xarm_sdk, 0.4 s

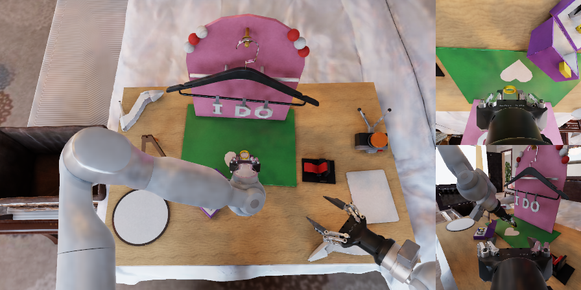R 382 -191 254, 54 76 -35, 82 -58 0, 77. L 556 16 137, 66 4 -75, -9 100 -3, 31. Camera 167 26 1077, 40 8 -91, 14 -99 -2
right.set_servo_cartesian([382.2, -191.0, 254.3, -179.6, -69.6, 54.3])
right.set_gripper_position(649)
left.set_servo_cartesian([556.5, 15.8, 137.5, -177.8, 41.4, -173.3])
left.set_gripper_position(264)

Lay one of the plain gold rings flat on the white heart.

right.set_servo_cartesian([382.3, -190.8, 254.4, -179.7, -69.6, 54.4])
right.set_gripper_position(653)
left.set_servo_cartesian([558.8, 12.0, 127.0, -179.9, 44.7, -176.1])
left.set_gripper_position(172)
